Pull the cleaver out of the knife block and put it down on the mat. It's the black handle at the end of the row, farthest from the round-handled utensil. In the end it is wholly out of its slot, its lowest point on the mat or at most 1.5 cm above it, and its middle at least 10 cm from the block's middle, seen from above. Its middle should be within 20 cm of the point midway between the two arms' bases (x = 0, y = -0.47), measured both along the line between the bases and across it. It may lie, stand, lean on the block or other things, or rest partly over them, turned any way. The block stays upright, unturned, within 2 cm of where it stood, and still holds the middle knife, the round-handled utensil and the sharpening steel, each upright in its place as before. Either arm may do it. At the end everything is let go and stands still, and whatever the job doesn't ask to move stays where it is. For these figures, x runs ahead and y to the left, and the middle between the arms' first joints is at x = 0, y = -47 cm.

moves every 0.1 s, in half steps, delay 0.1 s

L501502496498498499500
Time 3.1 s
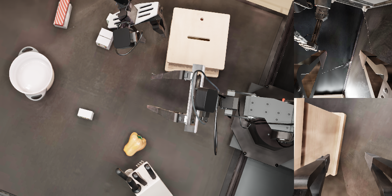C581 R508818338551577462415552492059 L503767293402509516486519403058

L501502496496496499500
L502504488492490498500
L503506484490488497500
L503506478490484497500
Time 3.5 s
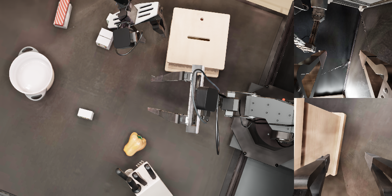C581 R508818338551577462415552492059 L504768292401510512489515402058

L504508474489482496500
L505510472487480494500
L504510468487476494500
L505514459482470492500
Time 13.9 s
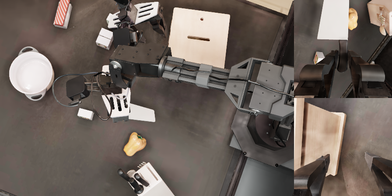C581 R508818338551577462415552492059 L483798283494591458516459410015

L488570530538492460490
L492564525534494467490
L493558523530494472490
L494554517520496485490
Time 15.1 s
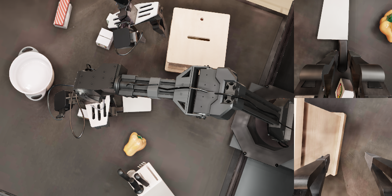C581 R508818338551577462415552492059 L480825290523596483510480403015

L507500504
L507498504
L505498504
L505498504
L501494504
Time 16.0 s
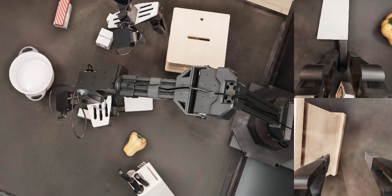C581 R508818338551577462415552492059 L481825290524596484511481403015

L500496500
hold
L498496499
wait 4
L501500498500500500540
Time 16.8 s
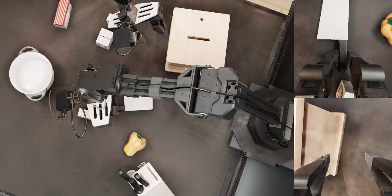C581 R508818338551577462415552492059 L481825291523596484511481402015

L499500497500500500540
L498498499500500500536
L498496499500500500516
L498486499
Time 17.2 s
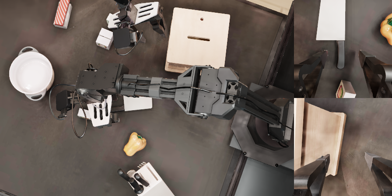C581 R508818338551577462415552492059 L481825291524596484511481403056

L494474498
L489442496
L484412497
L483392494
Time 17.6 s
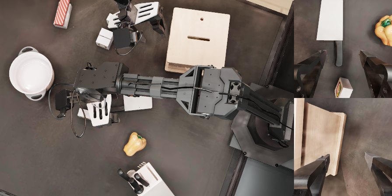C581 R508818338551577462415552492059 L481819290525596483511480403058

L483386494
L487424496
L490462497
L493488496
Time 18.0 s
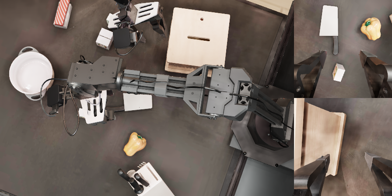C581 R508818338551577462415552492059 L480804290524596483511480403058

L490492497
L490492497
L490494497
L493496496
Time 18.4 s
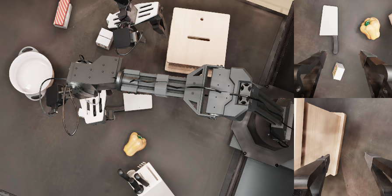C581 R508818338551577462415552492059 L479803290524596483511480403058

L494498498
hold
hold
hold
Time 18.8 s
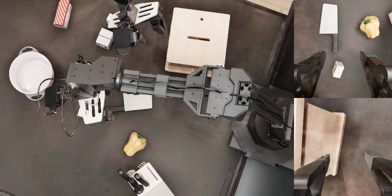C581 R508818338551577462415552492059 L479802290523596484511481402058

hold
hold
hold
hold
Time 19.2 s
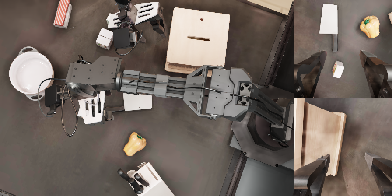C581 R508818338551577462415552492059 L479802290523596484511481402058

hold
hold
hold
hold
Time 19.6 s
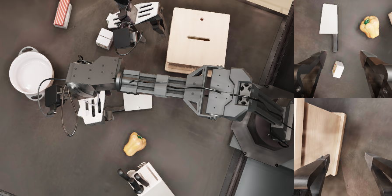C581 R508818338551577462415552492059 L479802290523596484511481402058

hold
hold
hold
hold
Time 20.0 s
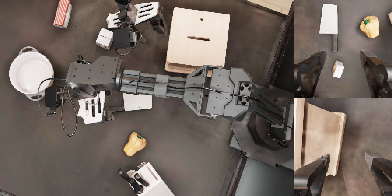C581 R508818338551577462415552492059 L479802290523596484511481402058

done
